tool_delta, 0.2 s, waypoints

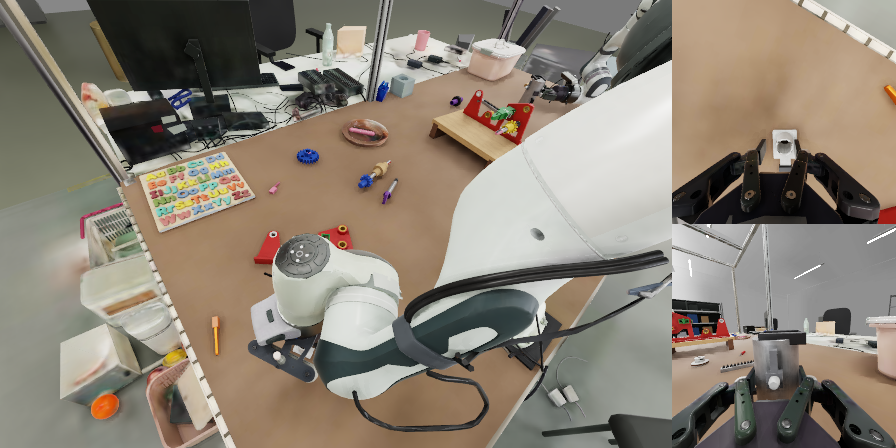R 1094 594 1506, -100 0 7, 7 1 100, 65. L -19 641 195, 0 100 0, -92 0 39, 49. Camera 669, 5 76 65, 100 -7 0

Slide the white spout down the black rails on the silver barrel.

R500500500500500500459 L503508508499500499459
